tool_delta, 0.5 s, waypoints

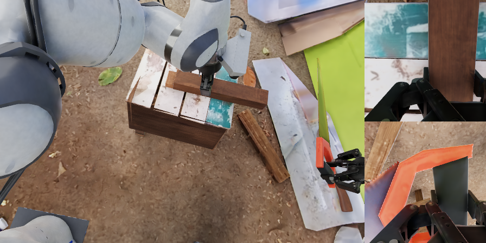R 589 694 98, -48 88 7, -46 -18 -87, 42. L 213 692 358, 26 96 -11, -23 -4 -97, 55. Camera 732, 17 93 32, 98 -18 0

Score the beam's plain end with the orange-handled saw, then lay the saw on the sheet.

R555442512512518483459 L500500500500500500460
